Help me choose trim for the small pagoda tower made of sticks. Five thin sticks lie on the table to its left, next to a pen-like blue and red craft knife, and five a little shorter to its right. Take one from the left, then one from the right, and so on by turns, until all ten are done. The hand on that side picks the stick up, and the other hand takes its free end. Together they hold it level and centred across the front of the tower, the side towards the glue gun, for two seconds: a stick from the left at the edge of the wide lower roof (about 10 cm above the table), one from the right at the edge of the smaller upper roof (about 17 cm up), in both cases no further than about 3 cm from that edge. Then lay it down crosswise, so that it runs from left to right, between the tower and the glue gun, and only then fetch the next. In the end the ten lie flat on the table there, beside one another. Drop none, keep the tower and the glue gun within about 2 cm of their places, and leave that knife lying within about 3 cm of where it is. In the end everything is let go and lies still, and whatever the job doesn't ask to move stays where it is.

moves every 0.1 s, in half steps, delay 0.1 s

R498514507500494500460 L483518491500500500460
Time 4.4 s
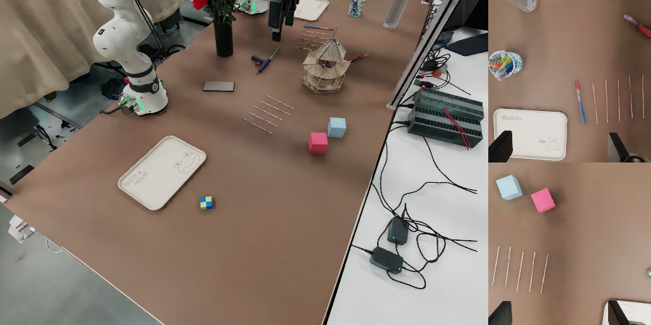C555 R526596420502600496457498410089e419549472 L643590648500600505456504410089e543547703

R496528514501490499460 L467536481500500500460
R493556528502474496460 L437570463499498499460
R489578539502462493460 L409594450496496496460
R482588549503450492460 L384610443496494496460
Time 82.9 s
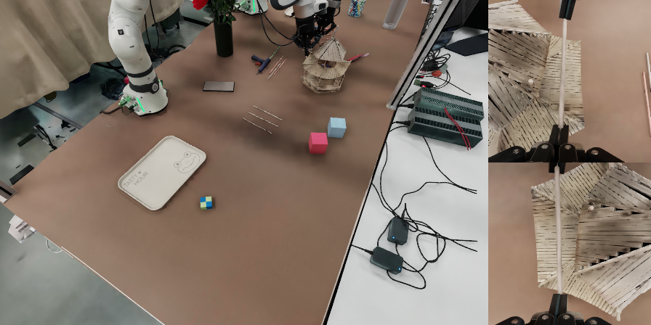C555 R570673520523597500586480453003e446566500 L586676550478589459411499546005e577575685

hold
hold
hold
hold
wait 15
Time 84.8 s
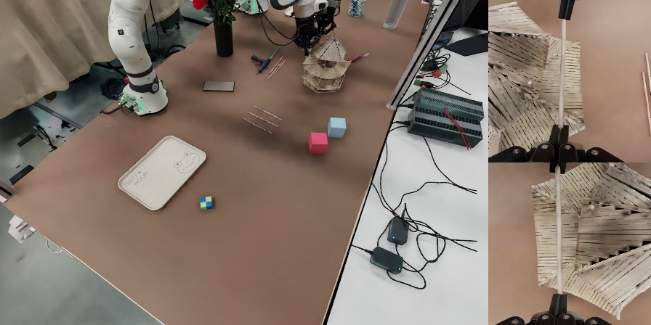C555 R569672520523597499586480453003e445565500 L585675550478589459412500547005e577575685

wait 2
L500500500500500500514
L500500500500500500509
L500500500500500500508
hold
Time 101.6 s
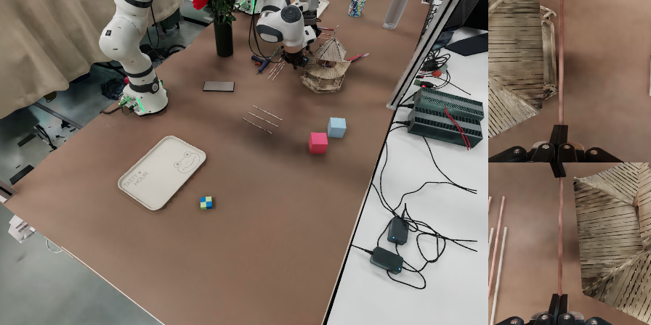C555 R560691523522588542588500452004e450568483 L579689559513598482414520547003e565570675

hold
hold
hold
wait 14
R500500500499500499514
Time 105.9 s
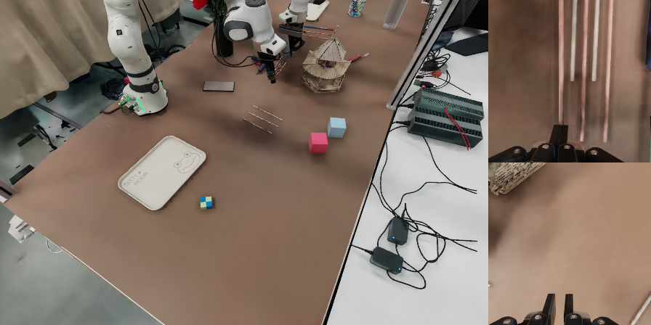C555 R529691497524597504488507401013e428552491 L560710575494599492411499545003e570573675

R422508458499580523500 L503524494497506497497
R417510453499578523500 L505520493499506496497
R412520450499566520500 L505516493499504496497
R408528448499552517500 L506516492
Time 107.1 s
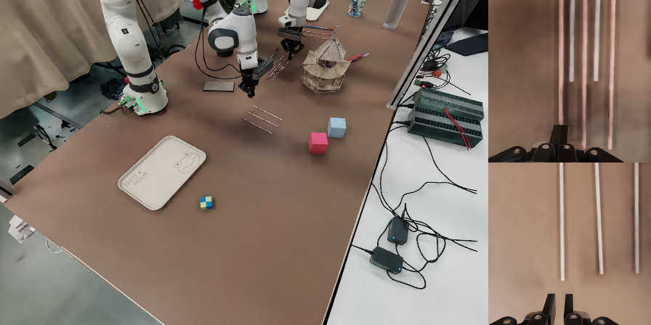C555 R506701485509599493440501420013e423549491 L560713575495600491412500547003e570575673

R508506490
R508506490
R507506493
R507504496
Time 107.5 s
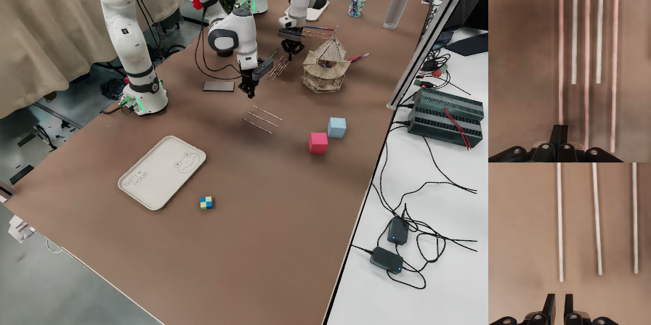C555 R506701484509599494438501421013e424550491 L561713574496600491412500547003e570576673

R509502498
R507500499
R506500500
hold
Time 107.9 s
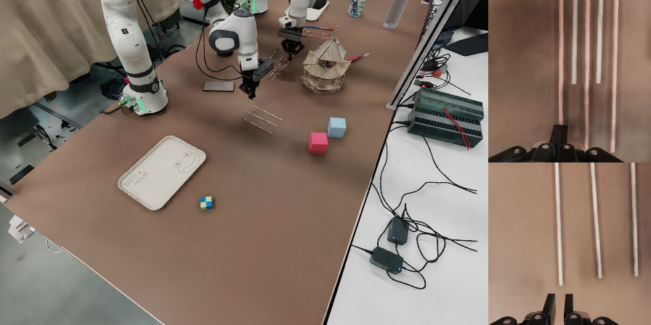C555 R507701484510599493438501422013e424550491 L561713574496600491412500547003e570576673

hold
hold
hold
hold
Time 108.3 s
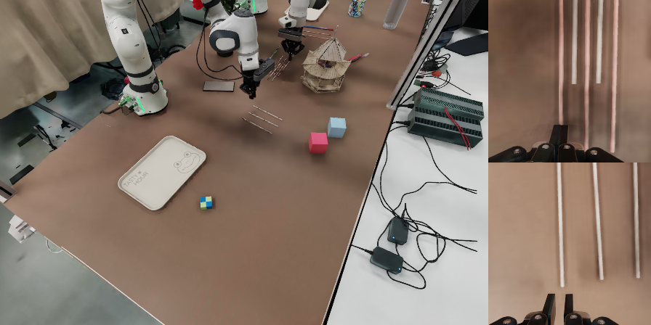C555 R507701484510599493439501421013e425550492 L561713574496600491412500547003e570576673

hold
hold
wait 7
R506512495500500503513 L500498503500500500514
R515526487500500503513 L499498501500500500510
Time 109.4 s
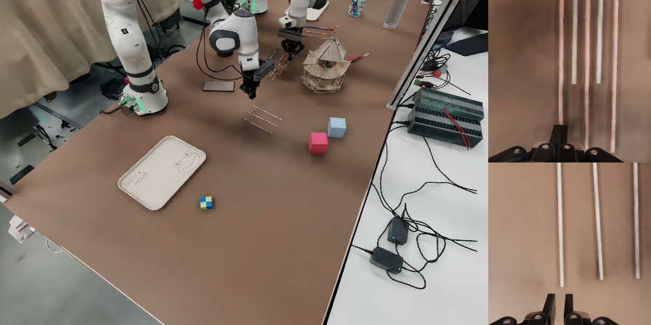C555 R507702484509599494439501421015e426551492 L561713574496600491412500547004e570576673

R522542483499500501511 L500478503500500500509
R527556479 L501458504
R523558484 L506436513
R522554488 L511420525
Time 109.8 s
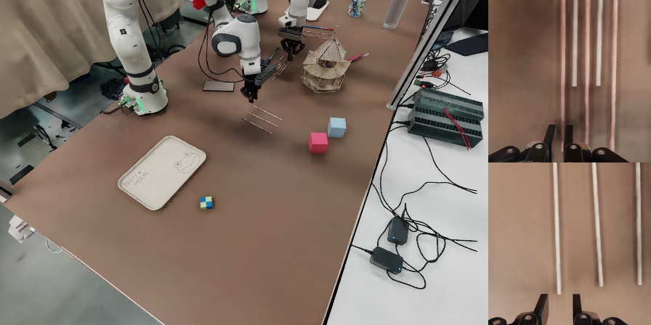C555 R509707482507600494438500421027e430553492 L561711573495599489411501546013e570574675

R520542493 L514428536
R517532495 L512442540506504497500
R517522495 L507464537507504499500
R514514495 L500480530506506500500
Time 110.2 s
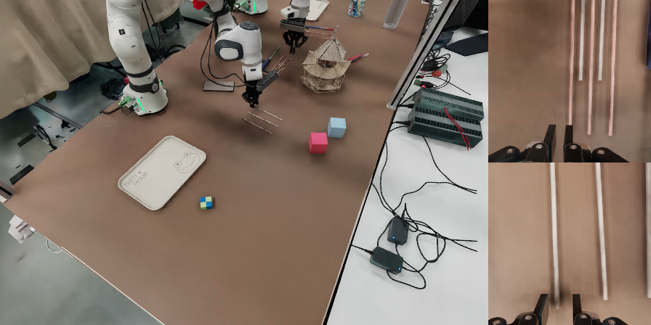C555 R509711482506600494438499421027e435556493 L563703575496599489411501545013e569570679

R512510495 L496490522506506500500
R512510495 L496492520504504502500
R510508496 L496492517504504502500
R510508496 L499490514
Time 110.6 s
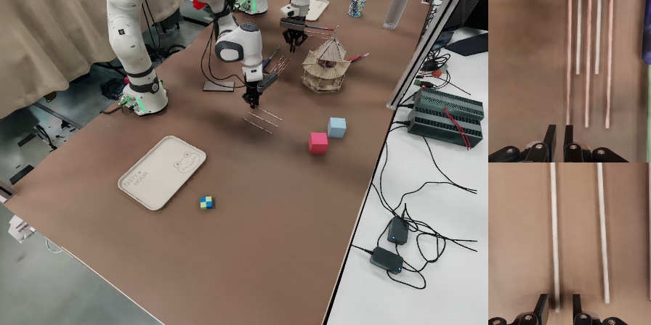C555 R510713482507600494438499421027e436557494 L562702576496599490411501546013e568569680

R510508496 L501490513
R510508496 L501492510
R510506496 L500494506
R507506496
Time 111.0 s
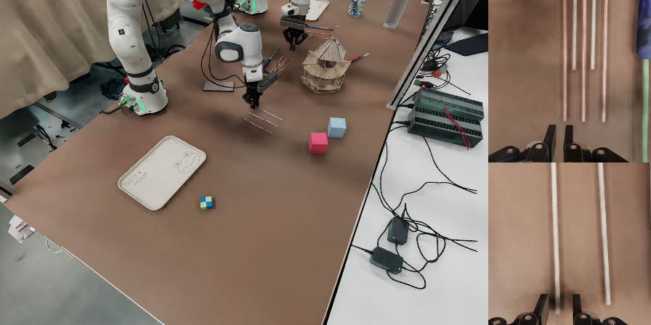C555 R510713481508599493439499421027e436557494 L563701578495599491412500547013e568568681

R506504497
R504502499
hold
hold
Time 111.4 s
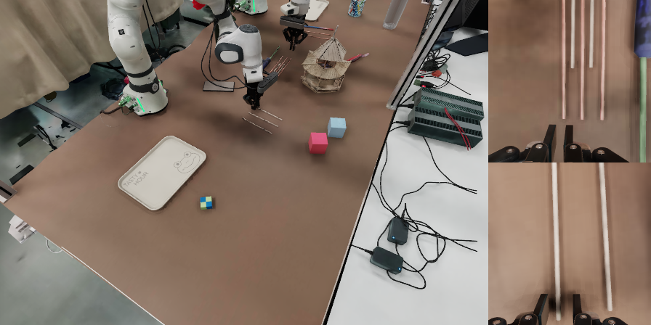C555 R511714481509599493439500421027e437558494 L562700578496600491412500547013e567567681

hold
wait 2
R499500501501500501473 L501498499499500501514
R499500501501500501473 L503492500499500501514
R497500500500500500476 L504484502497500503511
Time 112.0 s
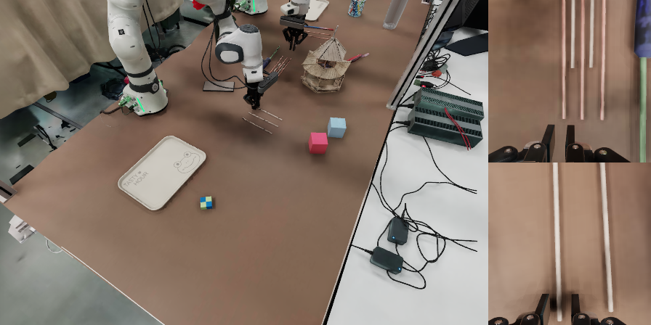C555 R511714481509599493439500421014e437558494 L563700578495600491412500547024e567567681

R497500500500500500485 L507478502
R500476503500498500495 L510470502494500503500
R503454503 L513464502493500501500
R511426509497476500500 L516456499491500502500
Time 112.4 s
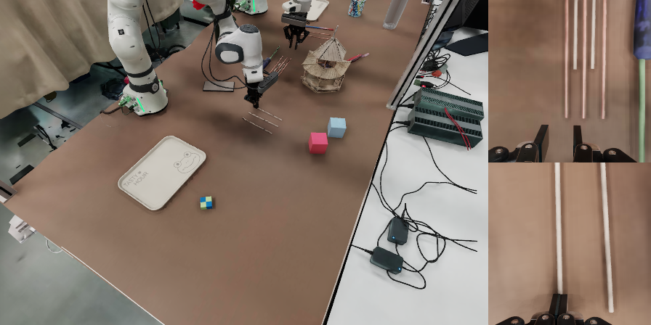C555 R512713481509599493439500421003e436557493 L564697578493599489412499547027e568566684

R513406515494456500500 L520452495488500505500
R517402522493440501497 L523448487486500505500
R517408525490432501497 L526446484483500508500
R517420525489428502497 L528448477480500507500
